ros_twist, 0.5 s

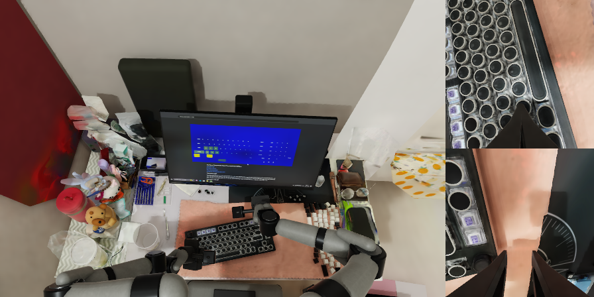R 414 -85 62, 29 2 -96, 95 13 29, 24. L 247 114 47, 22 -58 -79, -96 1 -27, 0. Camera 33 25 1241, 49 3 -87, 4 -100 -2

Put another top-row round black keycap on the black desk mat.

right_twist: {linear: {x: -0.081, y: 0.091, z: 0.005}, angular: {x: -0.04, y: 0.50, z: 0.18}}
right_gripper: {position: 0.024}
left_twist: {linear: {x: 0.000, y: 0.000, z: 0.000}, angular: {x: 0.00, y: 0.00, z: 0.00}}
left_gripper: {position: 0.000}
